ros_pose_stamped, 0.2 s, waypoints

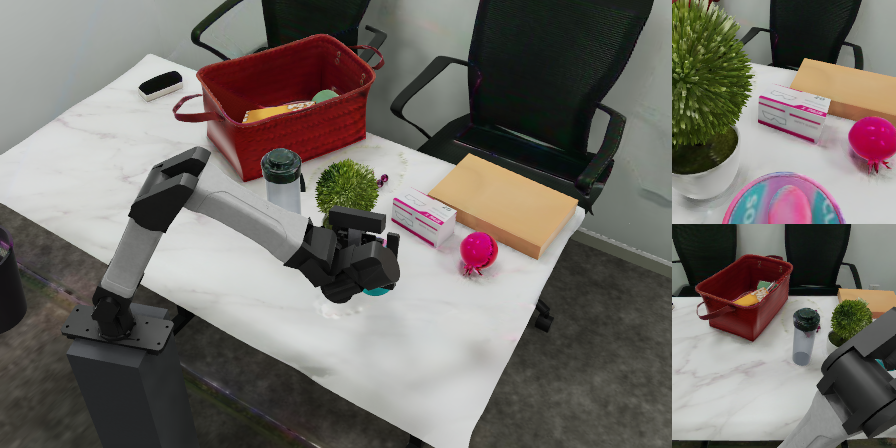R 449 168 112, 17 93 -33, 99 -14 9, 64. Camera 592 -787 1120, -16 71 -69, 98 22 0
pose: {position: {x: 0.4487, y: 0.1679, z: 0.1121}, orientation: {x: -0.598, y: -0.553, z: -0.463, w: 0.350}}
gripper: {position: 0.0642}

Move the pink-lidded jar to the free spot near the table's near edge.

pose: {position: {x: 0.4039, y: 0.1540, z: 0.1022}, orientation: {x: -0.671, y: -0.476, z: -0.459, w: 0.336}}
gripper: {position: 0.0300}
